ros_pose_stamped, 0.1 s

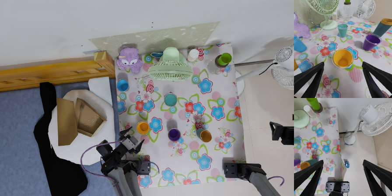R 276 -352 317, 50 -1 -87, 1 -100 2, 90. L 197 284 126, 62 -61 -50, -70 -71 0, 89. Camera 329 162 1057, 7 7 -99, 1 -100 -7
right_pose: {position: {x: 0.2763, y: -0.3524, z: 0.3167}, orientation: {x: 0.966, y: 0.009, z: 0.257, w: 0.007}}
right_gripper: {position: 0.0896}
left_pose: {position: {x: 0.1970, y: 0.2842, z: 0.1260}, orientation: {x: 0.800, y: -0.327, z: 0.465, w: 0.188}}
left_gripper: {position: 0.0892}

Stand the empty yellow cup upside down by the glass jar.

left_pose: {position: {x: 0.2019, y: 0.2795, z: 0.0933}, orientation: {x: 0.804, y: -0.324, z: 0.460, w: 0.193}}
left_gripper: {position: 0.0896}
